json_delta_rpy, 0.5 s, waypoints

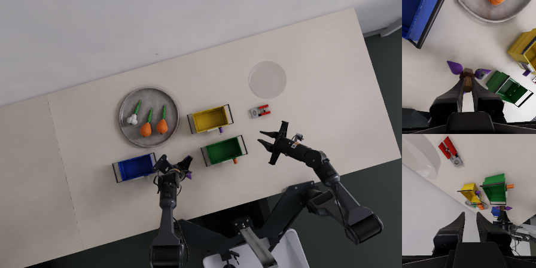R 310 -144 204, 53 55 -64, -83 50 -25, 25. L 271 192 84, 8 -19 -98, 56 -81 20, 15. Camera 339 94 1481, 4 -1 -100, -28 -96 0

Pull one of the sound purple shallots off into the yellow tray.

{"right": {"position": {"x": 10.8, "y": 63.6, "z": -7.2}, "rotation": {"roll": -0.1, "pitch": -0.7, "yaw": 10.3}, "grip": 0.47}, "left": {"position": {"x": 7.7, "y": -6.4, "z": 21.1}, "rotation": {"roll": -10.7, "pitch": 6.1, "yaw": 39.3}, "grip": 0.00}}
